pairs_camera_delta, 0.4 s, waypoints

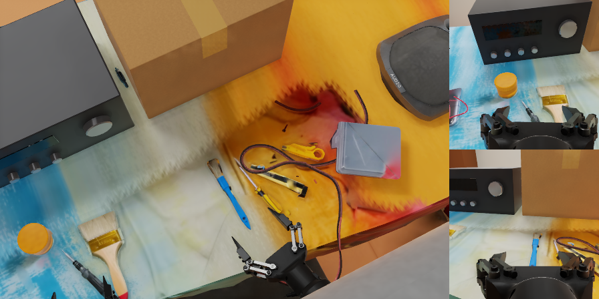R 52 144 1072, -58 -61 54, 78 -60 18, 89. L -258 245 993, -26 -54 80, 95 -29 11, 89. Camera 1120, 0 -29 -96

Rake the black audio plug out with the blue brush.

R: position x=+0 y=+0 z=+1 rotation rx=-0.2 ry=+0.1 rz=+0.4 grip=-4
